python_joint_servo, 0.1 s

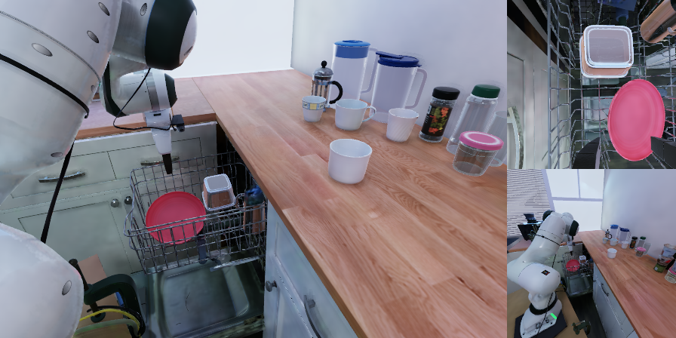R joints 32 44 28 -94 -31 129 139, 385 552 -85, 0 -5 -100, -33 -94 4, 64. Camera 114 -257 389, 52 67 -52, 79 -62 -1
arm.servo_j([0.553, 0.773, 0.483, -1.637, -0.547, 2.254, 2.430])
arm.gripper.move(0.064)

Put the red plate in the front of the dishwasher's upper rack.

arm.servo_j([0.528, 0.730, 0.498, -1.686, -0.517, 2.237, 2.405])
arm.gripper.move(0.065)
